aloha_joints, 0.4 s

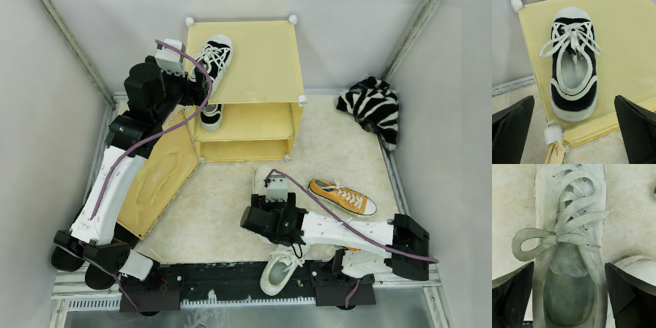R joints 70 77 53 -46 45 62, 180 -84 125, 73 -1 -68, -1 -100 1, 76. L joints -25 90 109 -29 -3 -1, 428 129 451, 93 -33 -16, -34 -94 0, 85. Camera -113 4 996, 47 -1 -88, -3 -100 0
[-0.428, 1.567, 1.905, -0.507, -0.059, -0.015, 0.99, 1.229, 1.346, 0.920, -0.809, 0.778, 1.089, 0.88]

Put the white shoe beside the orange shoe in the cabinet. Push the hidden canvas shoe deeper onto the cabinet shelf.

[-0.430, 1.571, 1.886, -0.533, -0.062, -0.017, 1.00, 1.229, 1.347, 0.919, -0.804, 0.786, 1.086, 0.41]
